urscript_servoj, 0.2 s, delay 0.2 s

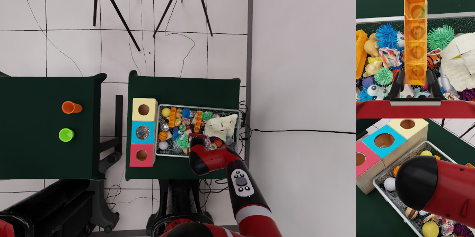R joints -26 -39 2 108 -43 -9 128, 584 -99 139, 49 -8 -87, -17 -99 0, 30. Camera 656 29 1036, 0 -2 -100, -2 -100 2
servoj([-0.4588, -0.6838, 0.0292, 1.8905, -0.7537, -0.1583, 2.2406])
rq_move(85)

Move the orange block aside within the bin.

servoj([-0.4464, -0.6433, 0.0062, 1.8674, -0.7488, -0.1812, 2.2424])
rq_move(255)
